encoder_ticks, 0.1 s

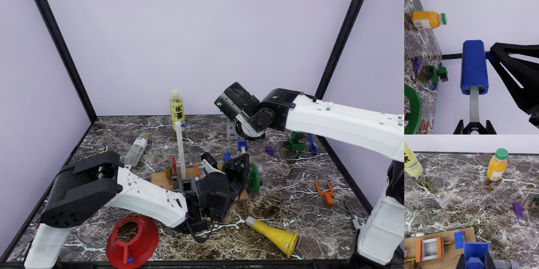R joints 56 99 94 -53 38 42, 333 -124 239, 73 -3 -68, -2 -100 2, 17. L joints -77 126 75 56 -46 -82, 245 -126 197, 86 -51 5, -7 -2 100, 21. Camera -171 -6 653, 76 1 -65, 0 -100 -1
2681,3180,3116,1447,2479,2529,17,1167,3478,2900,2683,1520,1110,21

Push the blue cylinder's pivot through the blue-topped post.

2682,3179,3114,1450,2475,2529,3,1171,3463,2902,2642,1511,1089,10
